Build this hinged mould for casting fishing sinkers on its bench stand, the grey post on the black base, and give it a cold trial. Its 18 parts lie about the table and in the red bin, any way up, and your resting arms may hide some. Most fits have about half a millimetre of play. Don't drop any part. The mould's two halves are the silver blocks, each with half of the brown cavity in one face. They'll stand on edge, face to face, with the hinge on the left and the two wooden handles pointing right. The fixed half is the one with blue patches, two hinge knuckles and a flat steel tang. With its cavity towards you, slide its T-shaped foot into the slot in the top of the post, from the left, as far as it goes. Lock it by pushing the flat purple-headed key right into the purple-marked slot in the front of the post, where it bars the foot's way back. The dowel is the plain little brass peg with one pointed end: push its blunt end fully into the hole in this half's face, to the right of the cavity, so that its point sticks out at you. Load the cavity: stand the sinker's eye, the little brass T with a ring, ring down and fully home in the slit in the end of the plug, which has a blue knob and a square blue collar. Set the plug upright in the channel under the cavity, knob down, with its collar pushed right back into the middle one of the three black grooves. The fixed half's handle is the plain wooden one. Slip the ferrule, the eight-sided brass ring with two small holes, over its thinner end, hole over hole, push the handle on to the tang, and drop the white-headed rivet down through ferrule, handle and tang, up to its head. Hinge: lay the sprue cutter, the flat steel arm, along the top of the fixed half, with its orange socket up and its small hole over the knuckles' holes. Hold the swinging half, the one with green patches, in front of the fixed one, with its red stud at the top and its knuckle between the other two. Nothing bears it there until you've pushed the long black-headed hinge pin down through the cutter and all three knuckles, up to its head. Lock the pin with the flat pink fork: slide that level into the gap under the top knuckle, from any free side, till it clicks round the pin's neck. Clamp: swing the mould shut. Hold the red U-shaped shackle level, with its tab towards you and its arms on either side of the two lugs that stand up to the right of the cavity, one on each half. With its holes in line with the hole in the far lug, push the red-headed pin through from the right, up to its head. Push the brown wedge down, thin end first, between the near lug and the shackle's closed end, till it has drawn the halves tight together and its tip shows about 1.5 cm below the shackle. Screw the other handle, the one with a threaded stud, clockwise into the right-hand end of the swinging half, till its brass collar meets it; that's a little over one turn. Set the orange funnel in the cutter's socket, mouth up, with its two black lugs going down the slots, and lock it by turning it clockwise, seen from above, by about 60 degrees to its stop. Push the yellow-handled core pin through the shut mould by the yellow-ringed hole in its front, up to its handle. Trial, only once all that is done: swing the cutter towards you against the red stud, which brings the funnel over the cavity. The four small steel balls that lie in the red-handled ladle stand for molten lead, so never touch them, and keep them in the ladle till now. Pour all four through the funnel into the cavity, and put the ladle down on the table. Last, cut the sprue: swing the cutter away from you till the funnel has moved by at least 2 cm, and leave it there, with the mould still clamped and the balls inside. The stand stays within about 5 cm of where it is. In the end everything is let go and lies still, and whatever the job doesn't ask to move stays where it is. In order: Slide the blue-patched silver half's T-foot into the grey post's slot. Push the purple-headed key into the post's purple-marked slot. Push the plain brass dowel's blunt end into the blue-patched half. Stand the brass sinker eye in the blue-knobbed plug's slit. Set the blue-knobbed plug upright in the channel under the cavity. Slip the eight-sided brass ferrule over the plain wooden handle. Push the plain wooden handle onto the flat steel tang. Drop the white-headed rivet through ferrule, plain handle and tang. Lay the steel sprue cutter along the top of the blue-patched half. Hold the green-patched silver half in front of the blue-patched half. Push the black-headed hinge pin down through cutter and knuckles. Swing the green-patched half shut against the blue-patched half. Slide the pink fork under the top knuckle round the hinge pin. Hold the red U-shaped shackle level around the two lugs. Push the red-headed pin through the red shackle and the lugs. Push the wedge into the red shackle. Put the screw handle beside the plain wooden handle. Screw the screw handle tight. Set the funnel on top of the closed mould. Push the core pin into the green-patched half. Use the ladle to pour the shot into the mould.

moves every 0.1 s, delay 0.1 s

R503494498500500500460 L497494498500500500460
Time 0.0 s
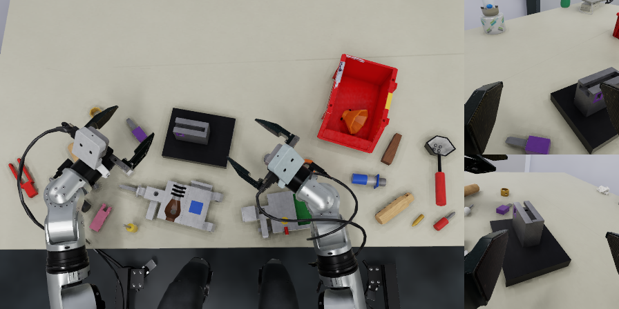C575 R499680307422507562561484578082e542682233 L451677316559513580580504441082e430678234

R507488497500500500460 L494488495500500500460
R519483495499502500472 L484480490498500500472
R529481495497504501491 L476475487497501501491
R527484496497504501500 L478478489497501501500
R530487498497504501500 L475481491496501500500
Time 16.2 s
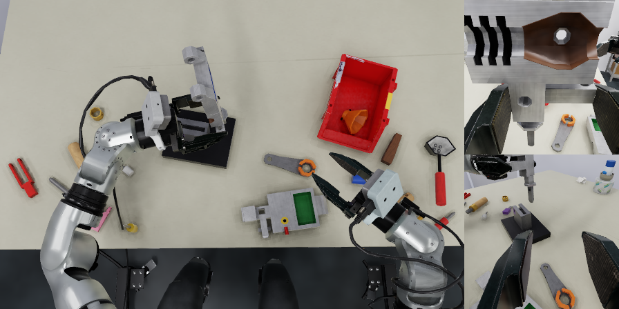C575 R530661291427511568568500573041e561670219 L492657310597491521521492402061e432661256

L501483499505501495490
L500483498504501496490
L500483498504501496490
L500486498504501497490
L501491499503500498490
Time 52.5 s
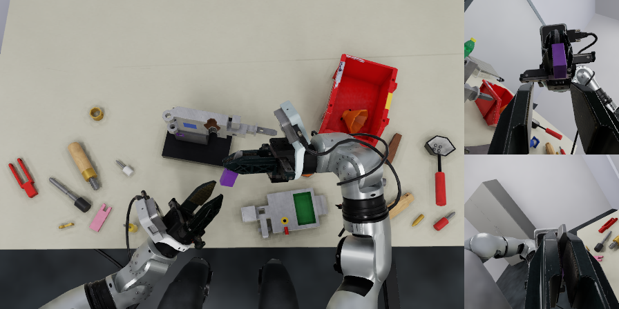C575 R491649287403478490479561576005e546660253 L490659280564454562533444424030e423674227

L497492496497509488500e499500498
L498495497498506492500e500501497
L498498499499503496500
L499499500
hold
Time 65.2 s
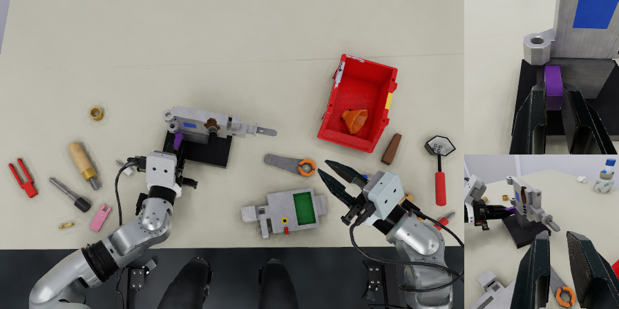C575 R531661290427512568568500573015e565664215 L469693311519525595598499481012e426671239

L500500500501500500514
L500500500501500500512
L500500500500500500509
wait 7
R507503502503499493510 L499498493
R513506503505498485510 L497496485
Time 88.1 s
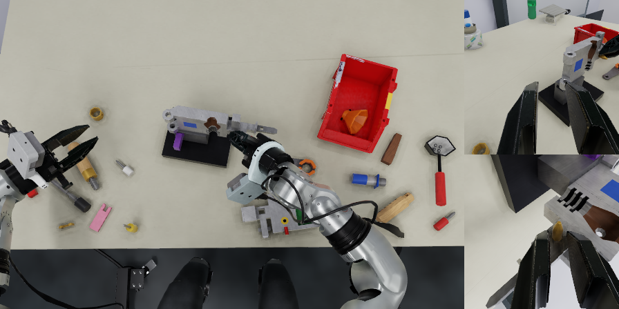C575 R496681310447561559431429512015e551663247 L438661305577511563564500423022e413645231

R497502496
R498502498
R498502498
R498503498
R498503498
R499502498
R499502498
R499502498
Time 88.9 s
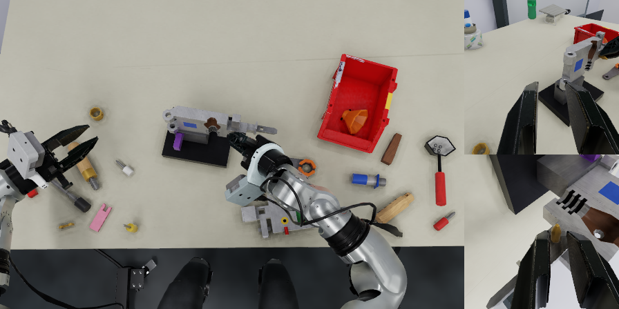C575 R495681309447561559431429512015e551664247 L438661305577511563564500423022e413645231

hold
hold
hold
hold
R500499500500500500485
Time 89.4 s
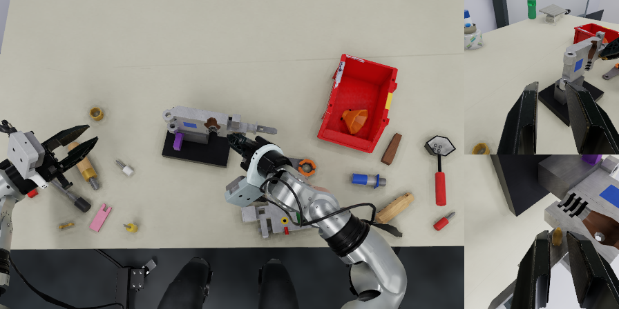C575 R495682308447561558431429512015e551664247 L438661305577511563564500423022e413645231

R500499500500500500485
R500500501500500500494
R500500501500500500494
R500500501500500500494
hold
R500499501
R500499502
R501500503
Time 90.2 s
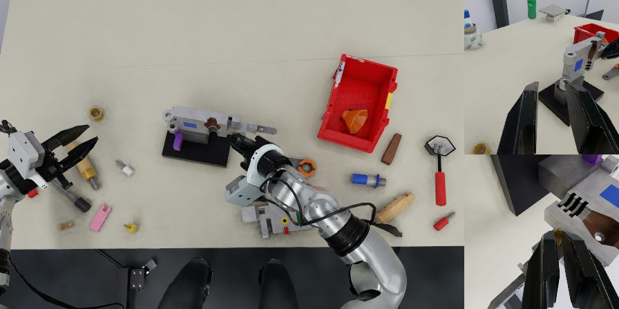C575 R495682309447562558430429512007e551664247 L438661305577511563564500423022e413645231

R501500503
R501500504
R501500504
R501500503
R501500502
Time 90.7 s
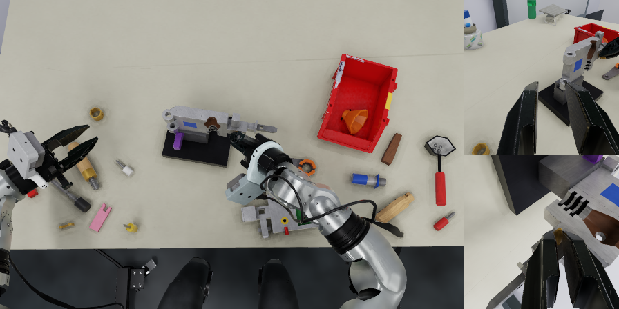C575 R495682309447562558430430511007e551663248 L438661305577511563564500423022e413645231

R501500502
R501500502
R501500502
hold
hold
hold
R501499500
R501499499500500500494
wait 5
R501499500500500500514
R501499500500500500512
R500500500500500500509
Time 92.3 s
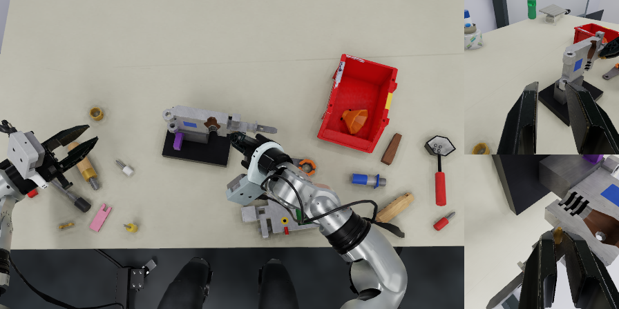C575 R495682309447562558430430511013e551663248 L438661305577511563564500423022e413645231

hold
hold
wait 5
R505495496500500500519
R509490492500500500519
R517487488497503501511
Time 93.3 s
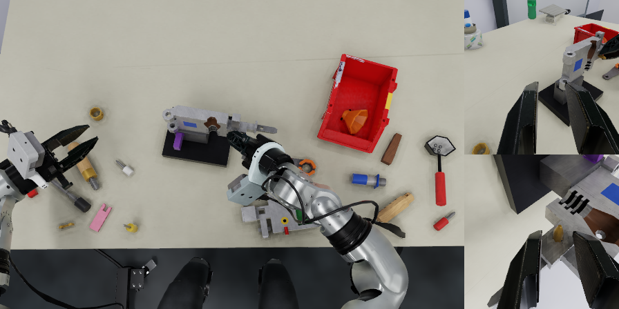C575 R496681309447562558429430511031e552663247 L438661305577511563564500423022e413645231

R522487487495505501500
R528494490490510502500
R530500494487513502500
R531505497484515502500
R531507498484516502500
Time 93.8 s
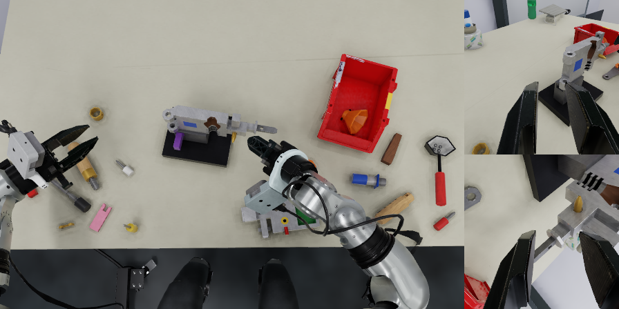C575 R505678304452567557432431525037e557660242 L438661305577511563564500423022e413645231

R531510497484517502500
R532512497484518501500
R533513497484517501500
R533513497484517501500
R533514496483517500500
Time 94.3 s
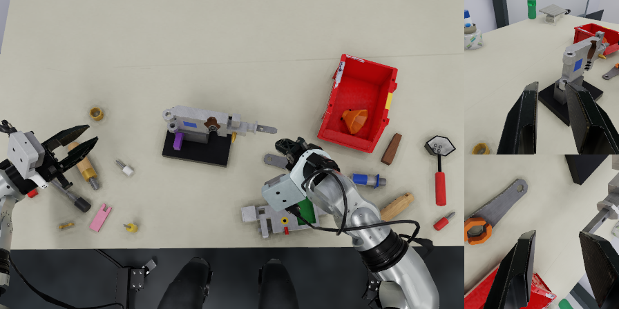C575 R519683302464580549444440557037e560659240 L438661305577511563564500423022e413645231

R532514496483517500500
R533515496483518500500
R533513496484518500500
R532512496484517500500
R532512495484517500500
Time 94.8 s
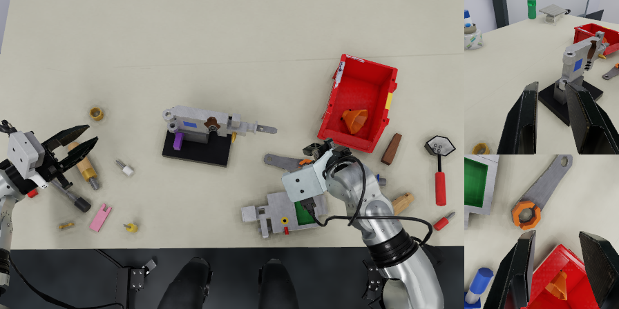C575 R532690300474590535462457582037e560657239 L438661305577511563564500423022e413645231

R532513494484517500500
R532513493484517500500e502487503
R532512493484518500500e502485504
R533512493483518500500
R521510494488512501500
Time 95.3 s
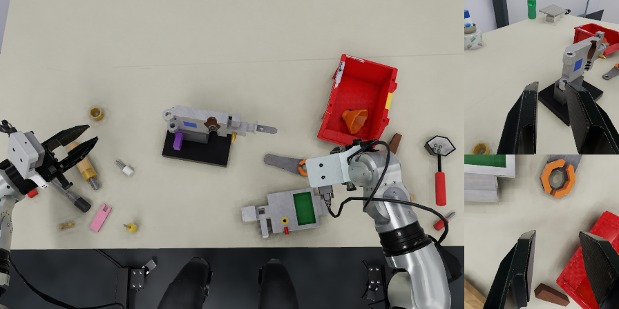C575 R545694297480596519484477596037e561653241 L438661305577511563564500423022e413645231

R521506494490511501500
R519504494491511501500
R520503495491512500500e500488504
R513502496494508500500e500488503
R513502495495507500500
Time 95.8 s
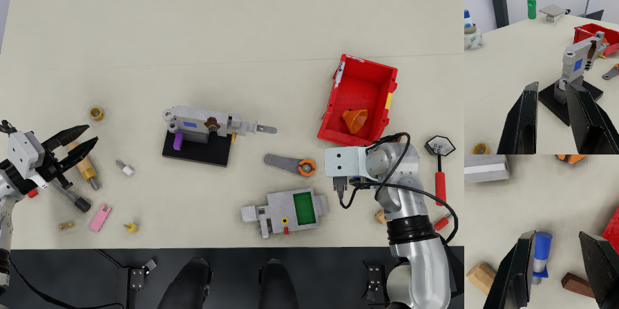C575 R552696295480598509500490600037e560651243 L438661305577511563564500423022e413645231

R512503495495507500500
R514499497496508500500
R513499497496507500500
R512499497496507500500
R512499497496507500500e499489503
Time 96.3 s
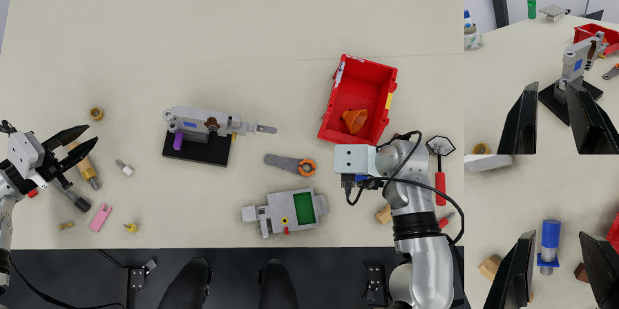C575 R556696294480598505509496600037e560649243 L438661305577511563564500423022e413645231

R510499497496505500500e500488502
R508501496497504500500
R506504496498503500500
R505501499
R506500499
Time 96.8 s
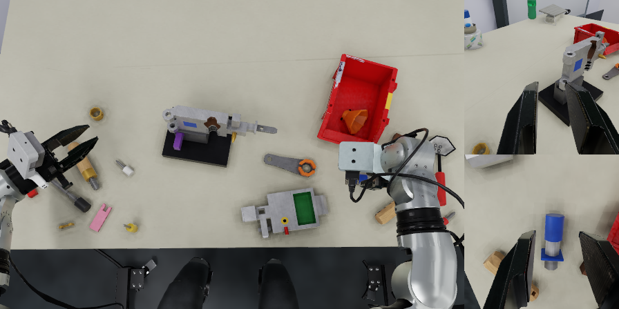C575 R557696293479598503512500599037e559647244 L438661305577511563564500423022e413645231

R506500499
R503500499
hold
hold
hold
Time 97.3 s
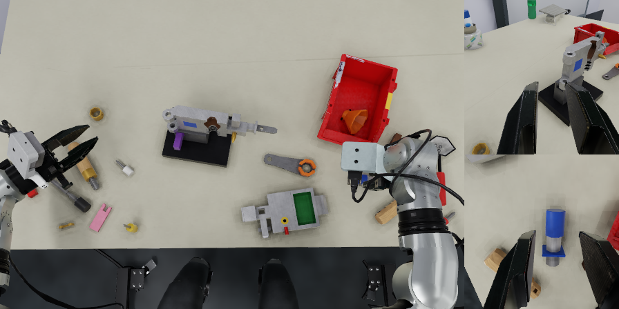C575 R559696293480598503514500599037e560646244 L438661305577511563564500423022e413645231

hold
R500508500
R499514501
R498518500
R498516500
R499512500500500499500
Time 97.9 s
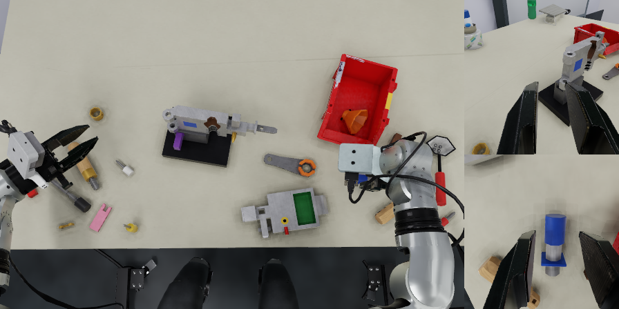C575 R558699293479598503514500599037e559648244 L438661305577511563564500423022e413645231

R499511500
R499510499
R499511499e498499503
R499510500e498499503
R498510499
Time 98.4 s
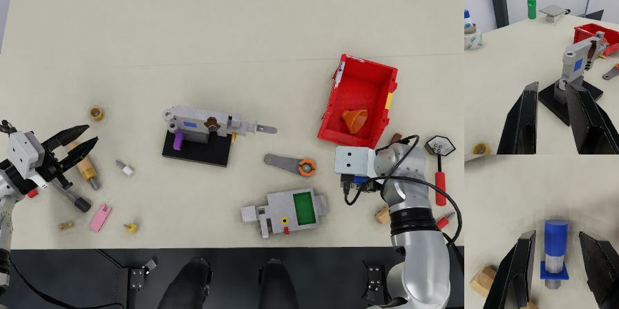C575 R558703293480598504515499599037e559649245 L438661305577511563564500423022e413645231

R499506499
R498503500
R498502499
R499502499
R499502499
R499502499
R499502499
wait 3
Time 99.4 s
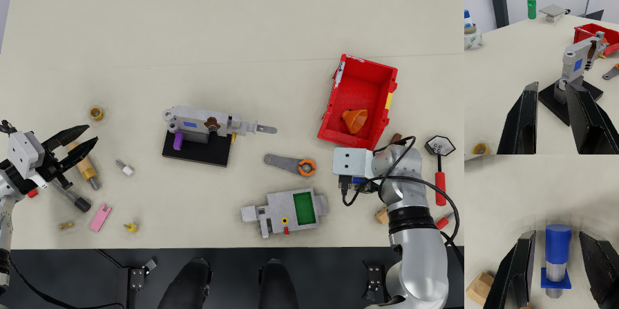C575 R557706293480598503514499599037e558649245 L438661305577511563564500423022e413645231

R500500500500501500472
R500500500500501500472
R500500500500500500483
R500500500500500500489
R500500500500500500489
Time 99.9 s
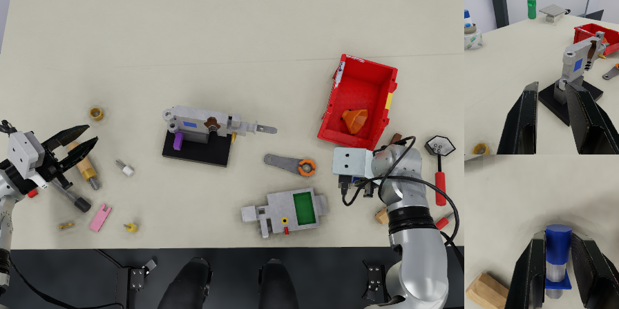C575 R557706293480598504515499599020e558649245 L438661305577511563564500423022e413645231

R500500500500500500489
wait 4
R497485501502496499490 L497508494497503506500
R495471503503493497490 L494517488494505513500
R495472504504493497490 L494517489495504512500
R492479507506490496490 L492519487494504514500
R490483508508486494490 L490522483492505516500
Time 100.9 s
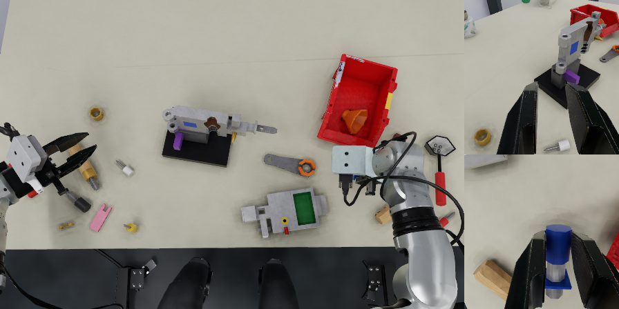C575 R556699294482598505509497600020e559646244 L437664302578520560560503420022e413644231

R487481510511482492490 L486525479490506519500
R485482511513481492490 L485526477489506519500
R484483510513481492490 L484527477489506519500
R483483510513481492490 L483527476488506519500
R482482509514481492490 L483527476488506519500
